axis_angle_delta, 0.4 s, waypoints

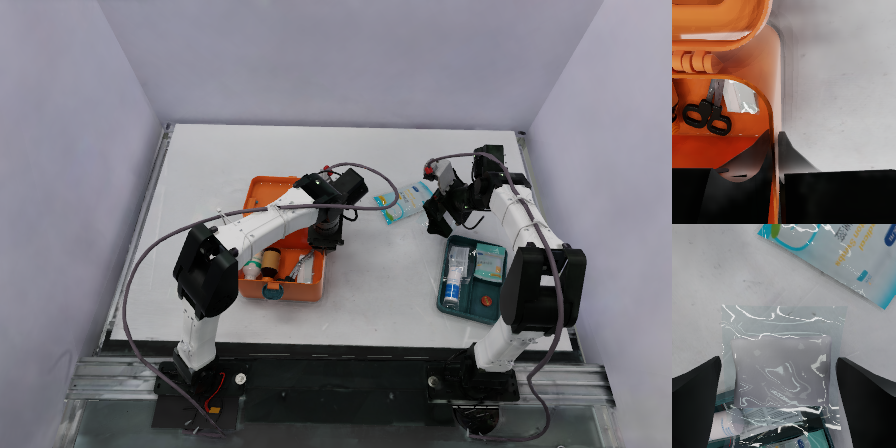R 374 -248 120, 35 53 -78, 82 -57 -1, 81. L 283 33 114, 27 2 -96, -5 -100 -4, 2. Camera -165 0 978, 51 1 -86, 2 -100 0

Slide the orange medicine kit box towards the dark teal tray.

right position: 0.0 0.1 0.0; rotation: -0.39 0.01 -0.92 0.4; gripper: 7.0
left position: -0.3 -2.4 0.0; rotation: -0.52 0.00 0.85 1.8; gripper: 0.0
